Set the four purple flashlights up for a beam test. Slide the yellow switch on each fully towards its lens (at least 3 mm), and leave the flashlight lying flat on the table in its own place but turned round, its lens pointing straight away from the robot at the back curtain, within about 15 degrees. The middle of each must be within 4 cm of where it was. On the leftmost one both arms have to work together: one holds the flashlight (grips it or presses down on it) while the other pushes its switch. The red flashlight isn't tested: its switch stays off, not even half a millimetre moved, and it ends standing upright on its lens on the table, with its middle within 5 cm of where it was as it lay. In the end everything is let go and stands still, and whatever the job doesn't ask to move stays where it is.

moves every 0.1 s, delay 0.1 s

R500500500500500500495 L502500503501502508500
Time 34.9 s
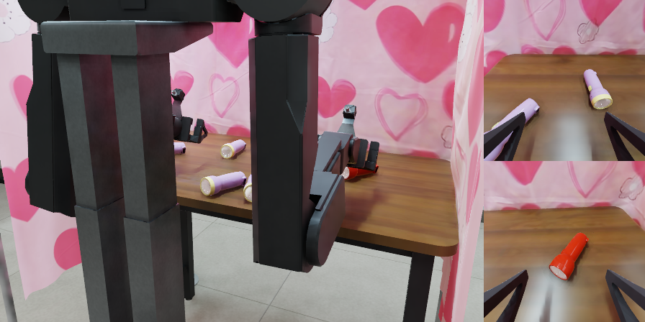C517 R567578497539537584591502458099e525576384 L461575546539535586591500459100e401575443

R499503498499500500495 L504502505500505515500
R498503499499500500491 L509498511502509522500
R498501500500500500494 L510496516503511528500
R497501501500500499491 L512500516501514530495
R495501501500500499494 L512500517501515531495
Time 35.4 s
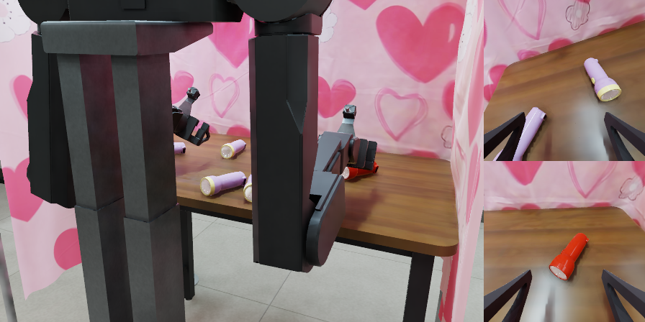C517 R567578497539537584591501458087e525576384 L465576550535549580576536445098e397571456

R493501502500499499491 L511500518502516531495
R492501503500499499495 L511500517501517530500
R491501503500498499491 L509502516500518530500
R490501504500498499494 L508501517500519530500
R489500504500498499491 L506501516499520528500
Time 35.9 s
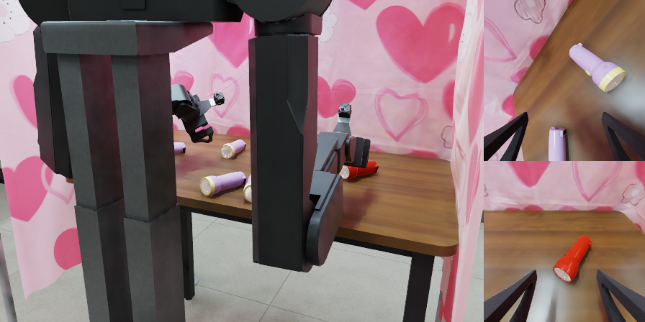C517 R564577499538535586592498460072e525576384 L470575557528565570525566429093e393560482

R488500505500498499495 L505502515498520527500
R486499505501497498491 L503503514497521526494
R486499506501496498494 L503503513496522525494
R485499505500496498491 L499503514496522525495
R485499506500497498494 L498503513495523524500
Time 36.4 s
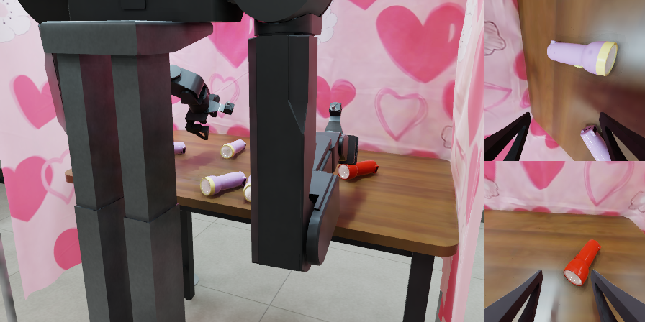C517 R559577501535533588593495465059e525576385 L473576562520580557463560429086e395543503

R484498506501496498491 L496504511495523523500
R482497507502496498494 L493503512495523522500
R484498506501496497491 L491503510495521519500
R484499506501496498494 L489502510496519518500
R486499505501496498491 L488503507495518516494e511446524
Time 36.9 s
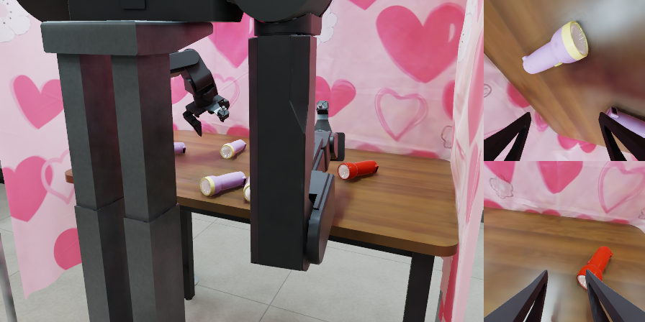C517 R552575504530529591595491471044e525576386 L473577564513591540420533450085e402521519

R486500505500497498495 L489503506495517515494e513445521
R486500505500497498491 L486500509497516514494
R485499506501497498494 L486502507496516513500
R484499506501496497491 L486503505495518513500
R483500506501496498495e503500502 L485502505494518513500
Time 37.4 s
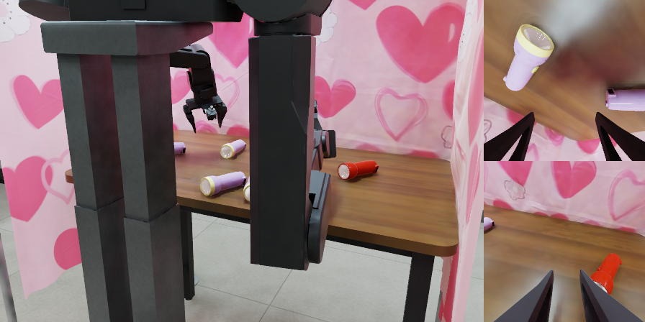C517 R546574507526526593596486477031e525576386 L469579565504596526403510478077e409499527

R482500507501496497491 L486501505494520513500
R482500508501495496494 L489502504493522512500
R482500509501495496491 L488503502491524512495
R481500510501495495494 L485502504491525512495
R478500512501494495491 L482502505490524512495
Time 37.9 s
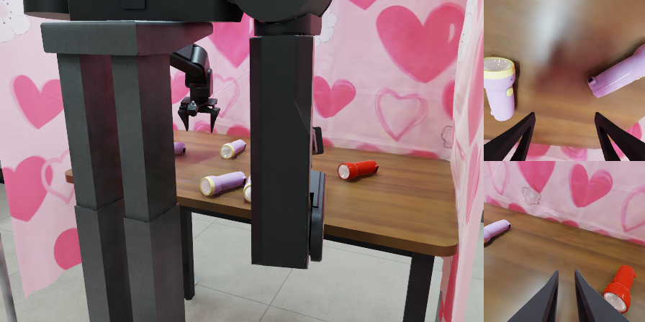C517 R537572510520520596597480484017e525576388 L462580565493599510402492520072e417484529

R477500512502493494494 L482502504489524511500
R475499513503493494494 L483502505489524509500e499505500
R473500513503494494500 L482501505488523508500e492511500
R470500515503493493491 L484505501485519503500
R467499516504493493493 L476510500485519505500
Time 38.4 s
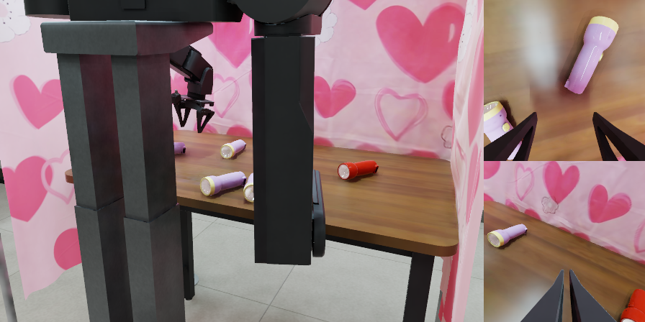C517 R525570516511512599595468494000e526577392 L456579564480598493425490565070e419483529

R469498516504494493500 L475509502487516505500
R469499515504494493500e502500516 L478508503490514505500e492519500
R475500513504495495500e504500515 L484507502492510503500e490520500
R481502510502496495500 L494508497492504498500
R492504505500499497500 L496503501497501499500
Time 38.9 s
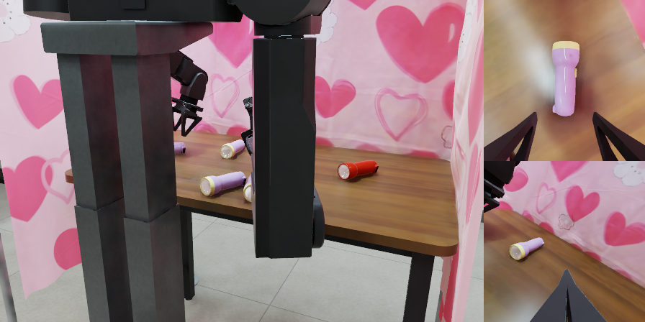C517 R512568521502503600591458499000e526577398 L447581564469593482445498584070e418488529

R497504503 L499502502
R499502502 L501503499
R499502502 L501503499
R499502502 L501503499
R499502502 L501503499
R499502502 L500503499
L500502498
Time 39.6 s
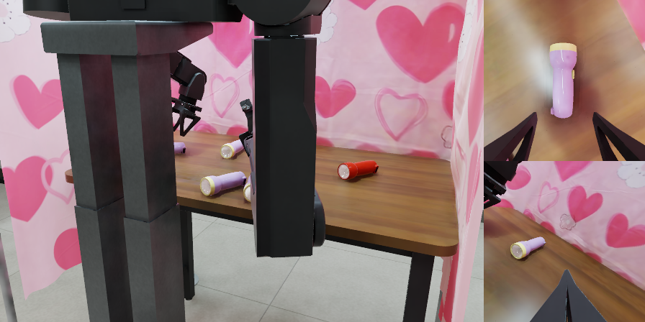C517 R511568522502503600590457500000e526577399 L446582565469593481445498583070e417489529

hold
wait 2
L497513496
L493526493
L488532491
L487529494
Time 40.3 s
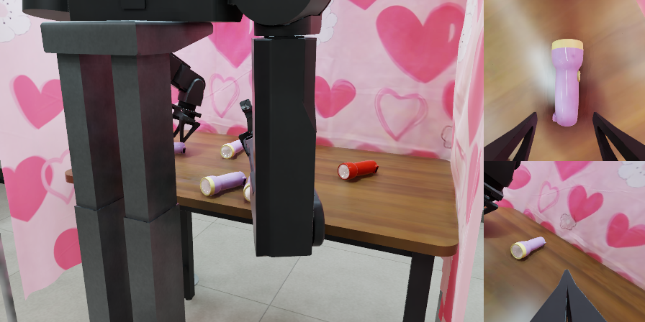C517 R511569522502503600590457500000e526577399 L446590562472594480444501583070e417493529

L491518499e495518498
L493513500e494515498
Re507499501 L499508498
Re508499501 L497502502
L498499504
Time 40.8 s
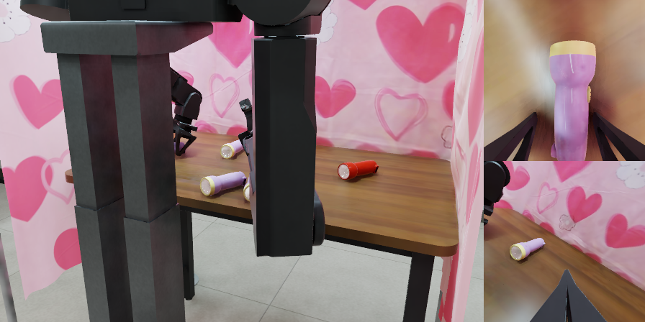C517 R510567523502502600591458499000e526577399 L443596560470593480444501583070e416499528

R504503498 L498499504
R503502498 L498499503501500501460
R501502498 L498499503501500501460
R501501499 L499498502501500501464
L500498501500500500484
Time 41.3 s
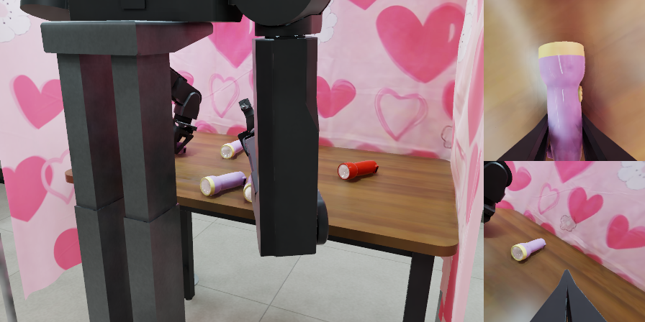C517 R511568522502503600590457500000e527577400 L443596561470593480444500583036e416499528

L500498501500501500484
L500498501500500500484
L500488502
Re506499501 L501478503501499500490
R497500502500499499500e506499504 L508467507503491497490
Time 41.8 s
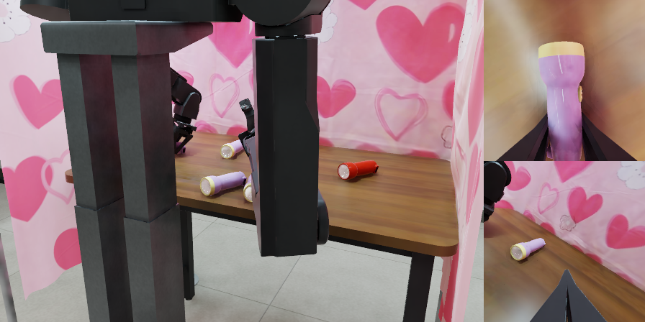C517 R511568522502503600591458499000e528576400 L441594561468593479443499582036e415497528

R494498506501498497500 L520458512504484494490
R493496511502498496500 L530459512504479491490
R490496512501498495500 L532463512505476491490
R489497513501499495500 L530468511504474491490
R487495514502499496500 L530470510504474490490
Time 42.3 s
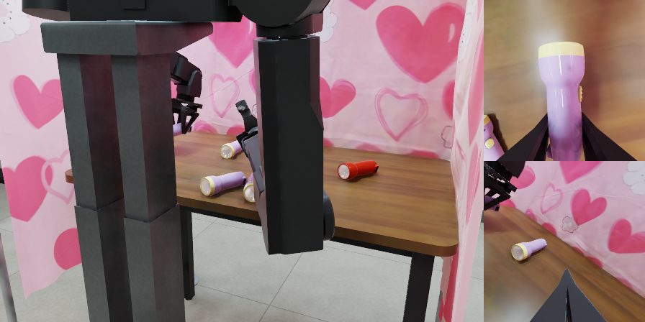C517 R509568525499502600587451501000e529576403 L450579568487597478414500551036e412490528

R486495515502498497500 L531474509503473490490e504485501
R487495515502498496500 L533475506502472489490e505486501
R489495515502499495500 L529477507502473492490
R488495515502499496500e503497519 L535480501499473489490
R488495515502499497500e504496519 L536483499498473488490
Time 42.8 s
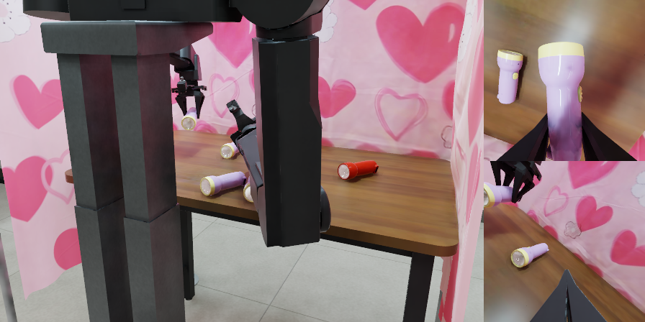C517 R504567531498500600583444502000e529575409 L460569573514598484401513497036e411488528

R489495515502498496500 L535487496497473487490
R492498513501499497500 L531494493495473487490
R491497513501499497500 L530496490493474487490
R490495513 L528495490493476487490
R492494513502499498500 L527494490493479486490
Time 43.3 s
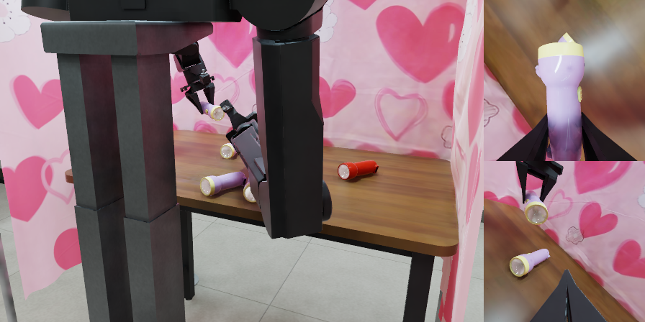C517 R500567536495499600580440503000e531574416 L473566574539592493420530448036e407497527

R493495512e503496516 L524496488492481486490
R493497511501500499500e504495515 L523497487492482486490
R493497510501499498500 L522497487493483486490
R495498509 L523496486493485486490
R496498510 L526497484492485485490
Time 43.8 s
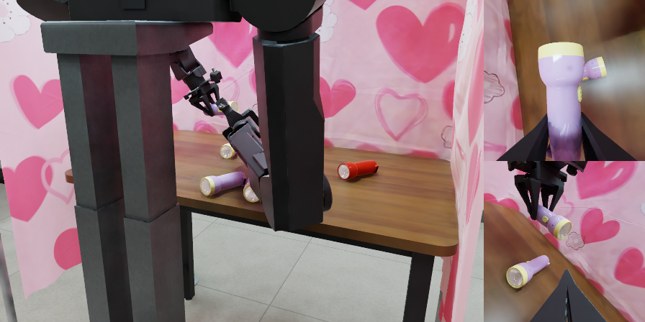C517 R499566540494498600578437503000e531572422 L478567571557582502452535419036e400516521

R495495511501500499500 L528497483491485483490
R494494512 L527500480490483481490e493543477
R494494512e503494516 L525502478489481481490e491542473
R494496512501500499500e504493516 L520505476490484483490
R494496512 L520503475489486480490
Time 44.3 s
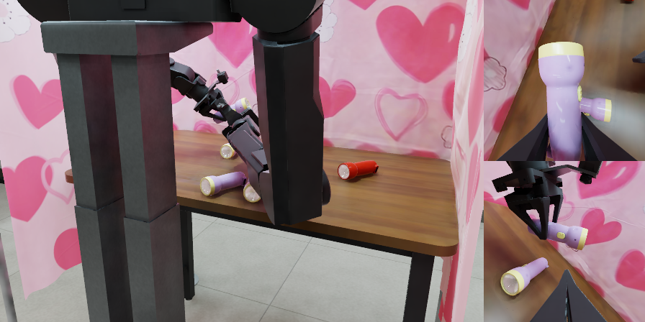C517 R496565544494497600577436502000e531571425 L487570565575564513495526404036e397536510

R498498509 L522498476492491483490
R498499506 L520495479495495487490
R497496505 L514491488498499492490
R497494504e502497507 L511489493500502495490
R497494503e502497506 L509488495501502497490
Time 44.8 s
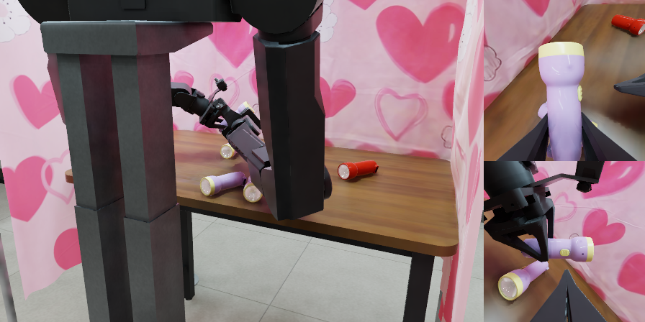C517 R497566546495497600576436502000e532570428 L491573560582554517509517402036e396547501

R496495503 L509489496500501497490
R499497502 L509489495501502497490
R500498502 L509488496501502496490
R500498501 L507492496
L505495498
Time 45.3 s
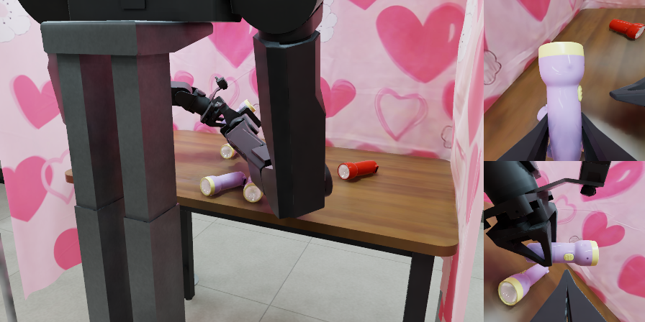C517 R496565547494496600576435502000e533569430 L492572559583553517509517402036e396547501

L502497499
hold
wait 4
R498499508
R496497515
R495496521
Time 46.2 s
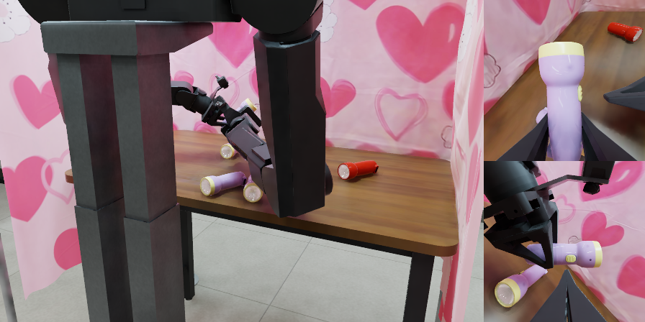C517 R497565549495497600576435502000e532568432 L493571558584552516509517402036e396547501

R495497522
R497501516e501491518
R500504510e505492513
R504502506 L501502496
R509501503 L503503494
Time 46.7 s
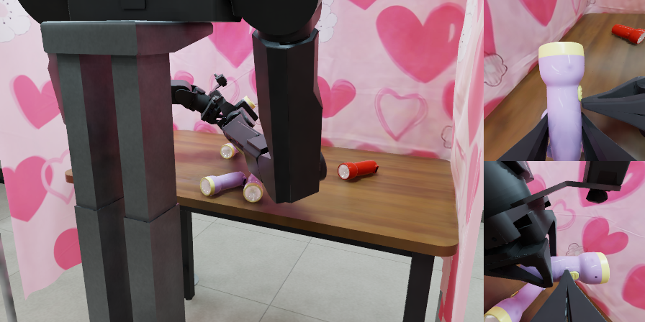C517 R493562556494494600577436501000e532565439 L492570561584551519512518402036e396547501

R513498502 L504503494
R516495501 L504503493
R519492501 L504504493
R521490502e519494502 L504504493
R520492502e517493502 L504503493
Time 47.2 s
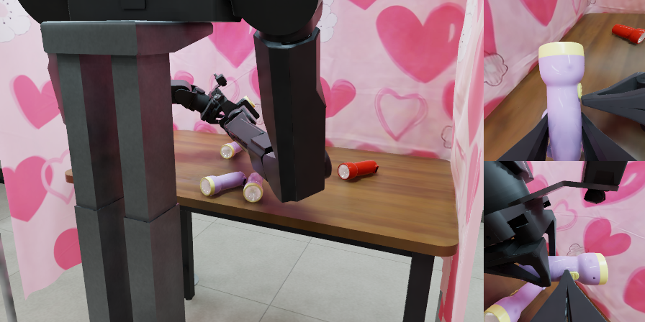C517 R494561555491497600577437505000e534564440 L492570561584551519512518402036e396547501

R519492502502502498500 L503504494
R519492503502503500500 L502504494
R518493503501503500500 L501504495
R517494495501503499500 L501504494
R516496488501503499500 L501504495
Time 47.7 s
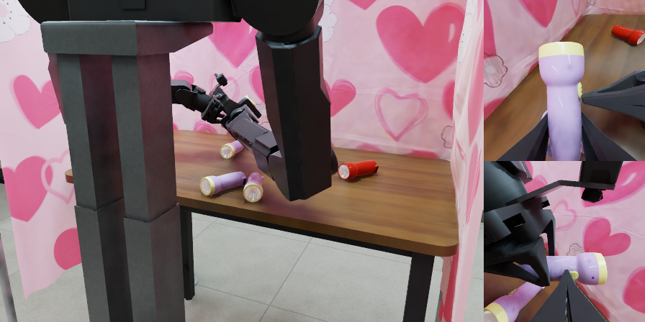C517 R495561555491498600577436505000e537564439 L492569560584550519511517402036e396547501

R511500480 L501504495
R500504475 L501504497
R492506480 L500502499
R496503489
R499498496
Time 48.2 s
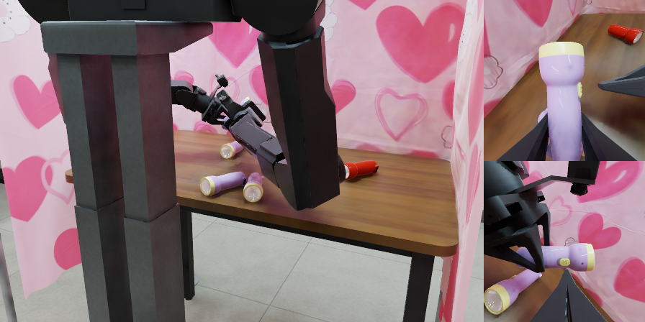C517 R498562549494497600576436503000e539566434 L493570559584551517509517402036e396547501

R500497496
R500498497
R500498497
R500499498
hold
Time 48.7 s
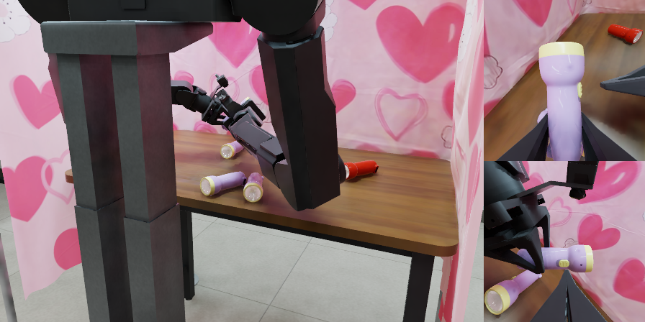C517 R498561549494496600576435502000e539566434 L493570559584551517509517402036e396547501

R500501498
R500502498
hold
hold
hold
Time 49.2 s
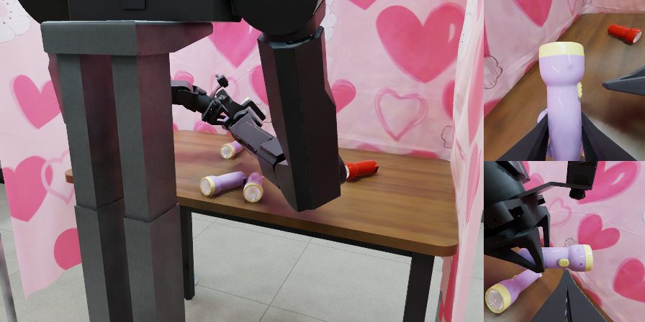C517 R498561548494496600576435502000e539566433 L493570559584551517509517402036e396548500

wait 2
R500500495 L496500500502496503490
R500500489 L493500500504493505490
R501500488 L486500496506488506490
R500500489 L477502498507481509490
R499498492 L468499496505478509490
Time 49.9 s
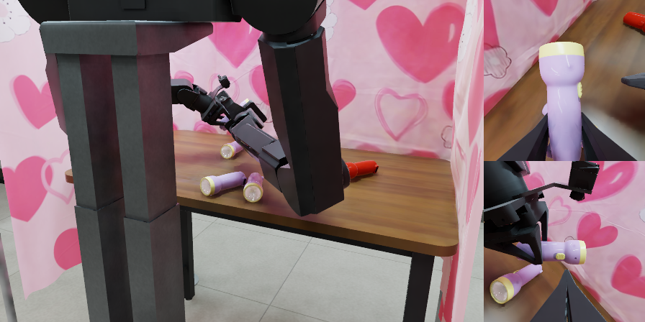C517 R500561545494496600576435502000e540567430 L488572559573559535525525406036e394551495

R498497494 L465497495504477508490
R498498496 L461498497501477507490
R498498497 L459503494497477505490
R498498498 L458506496494477503490
R499499498 L459509495491478502490
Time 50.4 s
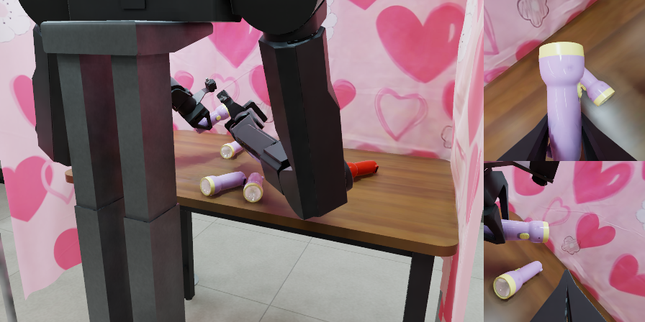C517 R500560543494496600576436502000e541567429 L467574558543569558558528423036e388558482

L460512496488479502490
R499499500 L458513497487480501490
L459517497485480501490
R499499501 L459521496483481501490
R499498501 L467524497484484501490
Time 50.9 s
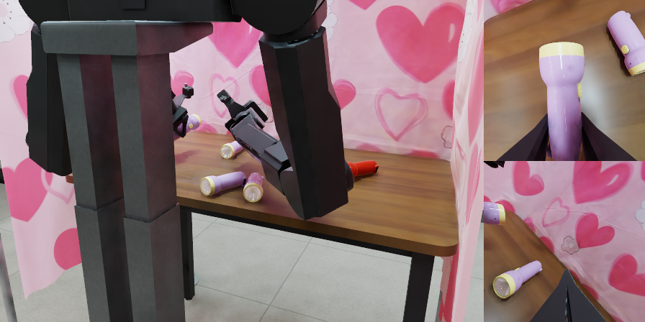C517 R500560542494496600576435502000e541567428 L447580556520584550580515442036e386562475

R499498501 L468528498484485502490
R499498502 L476531498486489501490e494497501
R499498502 L483528499490492500490e493495503
R499498502 L486524500494496503490
L489521500496497502490
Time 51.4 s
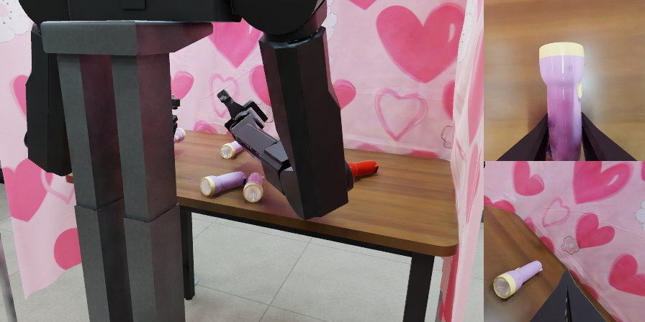C517 R500560542494496600576435502000e541567428 L438590555513592538589507454036e386561475

L494518499497499501490
L494517498e493496502
L495514497e493496502
L492511498498499503490
L492508500499498502531
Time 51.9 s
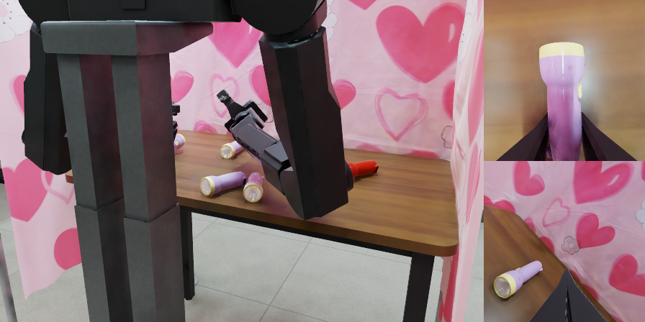C517 R499560542494496600576435502000e541567428 L439593555513592537589505454036e384561475

L493507500499499501531
L493507499498499502525
L492508499498498502506
L494507499
L495505499
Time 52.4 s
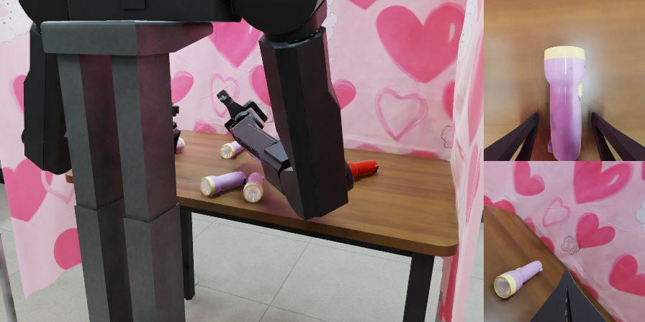C517 R499560542494496600576435502000e541567428 L438594555513592536589505455066e384561475

L497502500
L498500501
hold
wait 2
L500486501
L500473501502500501500
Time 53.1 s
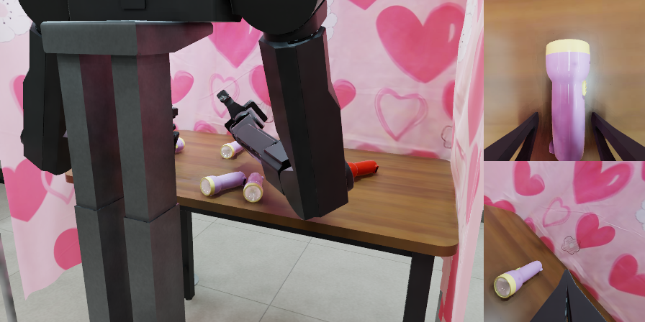C517 R499560542494496600576435502000e542567428 L436595554511594534590506456066e385560476

R505501501500496500500 L519459507505500496500
R509502502500493499500 L538452512506500490500e514495522
R519502503499493497500 L559457517504500487500e529496532
R523502503498492497500 L571469514501502489500
R523501503497491497500 L575484512497501492500
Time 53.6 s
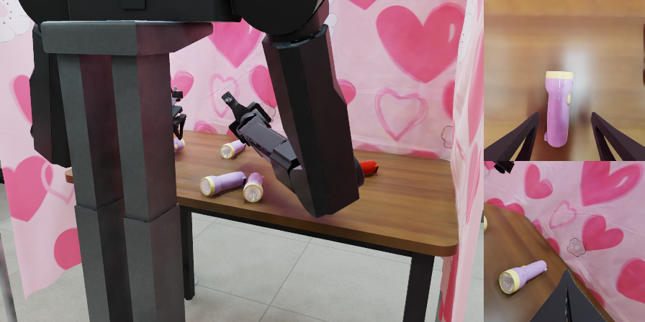C517 R501563543481499598575435514000e549564429 L450580559518591538591499460066e391558485

R524501503496490496500 L572494512494501496500
R528500504496488496500 L566498513492501501500e552483539
R531500504496486497500 L562498514491501504500e551475541
R535503505496485497500 L556500513490501507500
R538507506496485496500 L554503509489500508500
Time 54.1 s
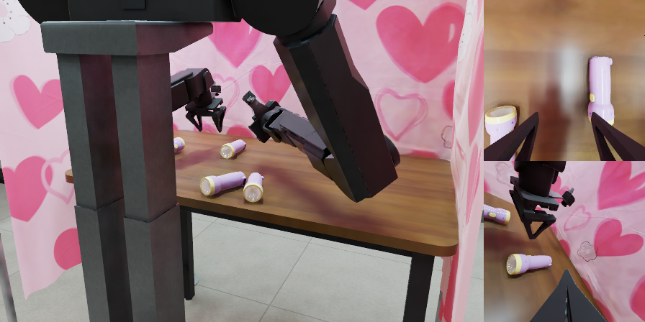C517 R509563542454507589565435539000e564554431 L478579566515596525592495461066e414552500

R538509506496486497500 L543506505491500508500
R536509506497485498500 L532504504492499507500
R529510505498489499500 L520503502494499505500e520475518
R526509506498495499500 L513500503497500504500
R515508502 L511498499
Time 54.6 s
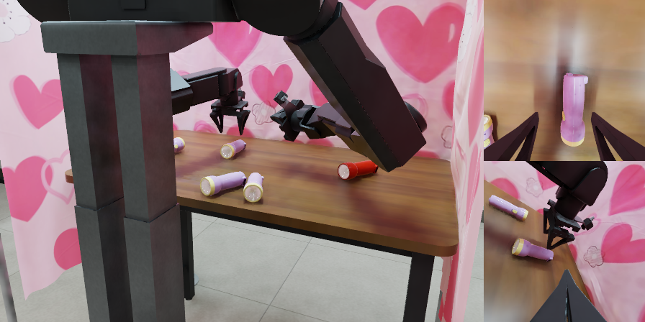C517 R521564544433508574553435555000e574543436 L489582569503599515593502464066e429542510

R509507502 L511497497
R506503501 L511495497
R506502501 L511495498
R505501501 L511495498
R505501501 L509495499
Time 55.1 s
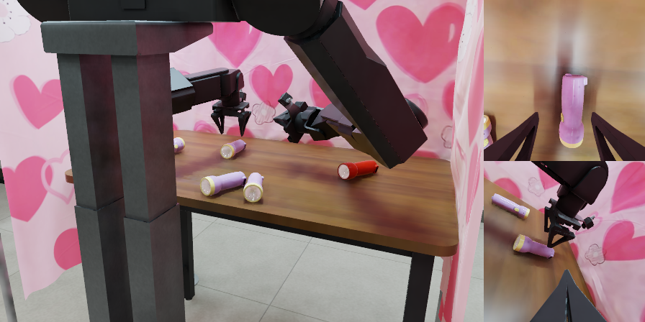C517 R522566544433509574553436556000e574541436 L491582568503599513593502464066e430541511

R505501501 L504496500
R504501501 L501498500
R503500501
hold
hold
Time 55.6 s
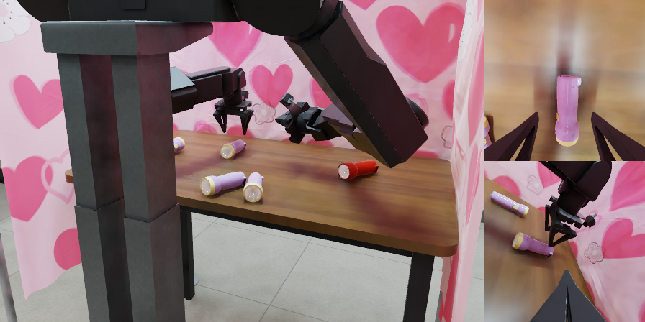C517 R523566544434510574553436555000e574541436 L492582568504599513593501464066e431540511

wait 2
L503508502
L506517504
L505527502
L502531501
L498527501498498501500
L497523500498498501500
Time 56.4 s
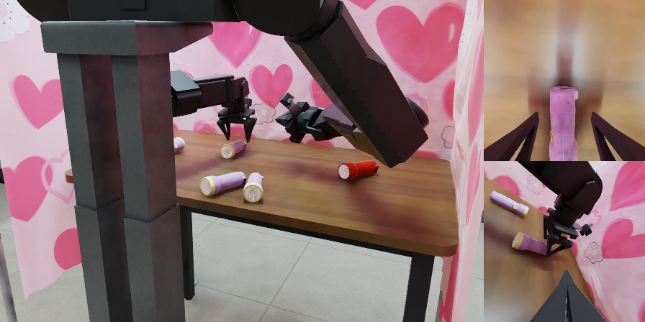C517 R523566544434510574553435555000e574541436 L494591570505599515593501463066e434540511

L499517499e502496503
L500514498e501495503
L494508502500500503500
L494504503
L495503502
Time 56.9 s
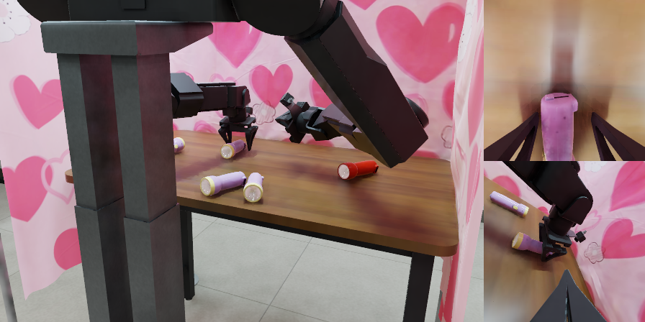C517 R523566544434510574553435555000e574541436 L495595569506599513593499463066e436539511

L495502502
L495502502501499501460
L496501502501499501460
L497501501500499501467e497495504
L497501500500500501484e497494505
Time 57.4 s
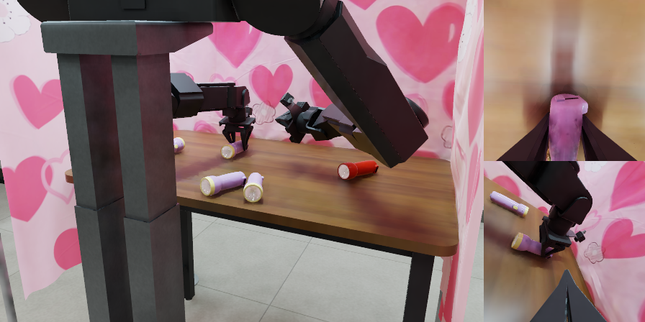C517 R523566544434510574553435555000e574541436 L496595569506599513593499464036e436539511

L496500502500500501484
L495500502500499501484
L497491500500500500490
R500501500 L499482500501502499490
R502501501498497500500 L503473498503512496490
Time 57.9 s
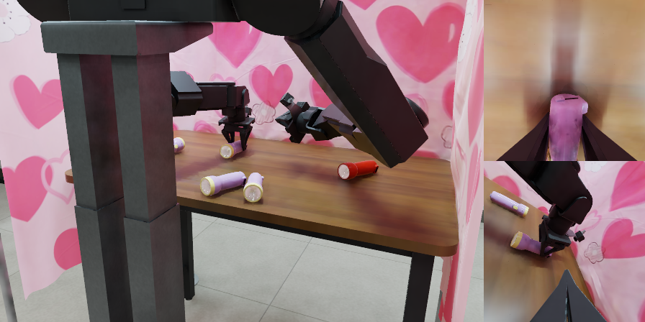C517 R523566544434510574553435555000e575540437 L493594569504599512593500464036e432537513

R504501501496495499500 L510468492505522492490
R507499503496495499500 L513471486507529490490e466495506
R507498502496494500500 L512478481508533491490e465493506
R507502501494494500500 L507486481510534495490
R507501501494495499500 L510486480509534494490
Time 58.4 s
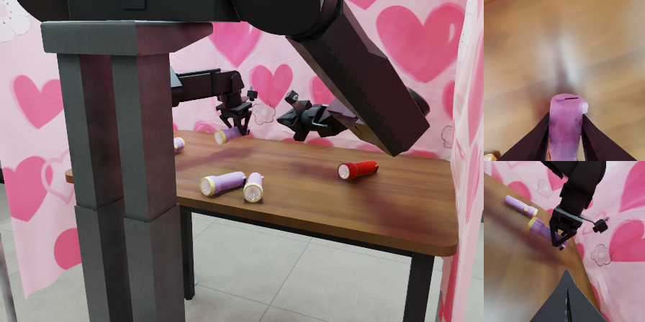C517 R525567544426516565545440566000e576535441 L496581567523596518565499424036e420534515

R505499502495496500500 L512489478510534495490
R502498501495495501500 L511490479511533496490
R501500501495495501500 L509491482512533498490
R501499502496495501500 L509490484513533499490
R498499503496495501500 L510486488515533499490
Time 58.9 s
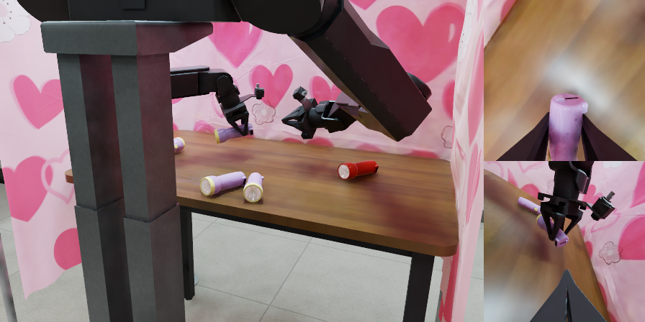C517 R528566544420522557539446575000e577529446 L500579559538591517511514402036e412530517

R495500504496494500500 L511486487516533500490
R494500503496494500500 L510490486515532502490
R495500504496496501500 L510491485515532502490
R495501503497496501500 L511490486515531503490
R494502503497496501500 L510491486515531504490
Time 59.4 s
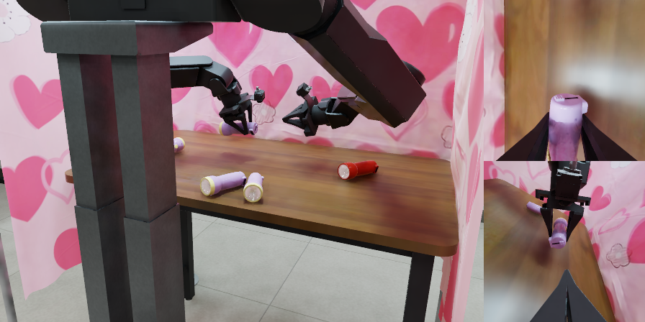C517 R528566544416524548532451581000e576524452 L503576554544588519457540419036e412520522

R492501503497496501500 L511492486514530505490
R492500504498496500500 L510494485513530506490
R492501504498497500500 L511495484513530506490
R492501504498497501500 L512495482512530507490
R490501503498497501500 L512496482512531509490
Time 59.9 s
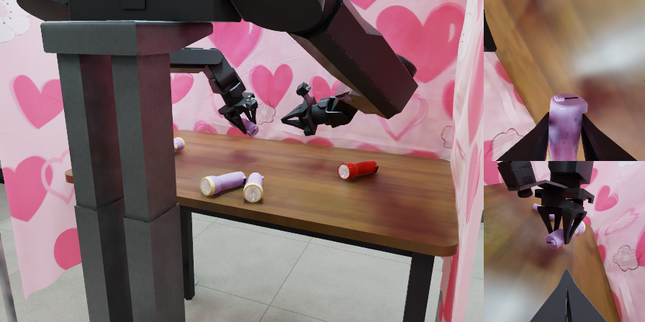C517 R527567545413526542528455585000e573521456 L504575553543588519420547462036e417508526

R490502504 L514497481511532510490
R489500504499498501500 L515499480510533511490
R488501503 L514501482509533512490e532470503
R488502504499498500500 L511502484507530512490e532473501
R488501504 L510503484506528512490
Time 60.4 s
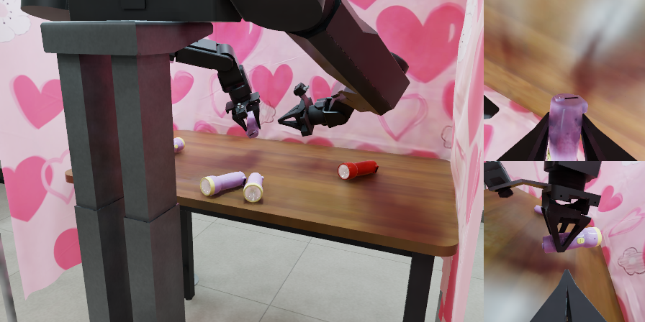C517 R524568546412526540526457586000e570520459 L508576549533593514406531516036e428495528

R489501504 L506503489505522510490
R490500503 L505502490502515508490
R492499502 L502501495501508505490
R494499501 L503500496500503502490
R494499501 L503499499
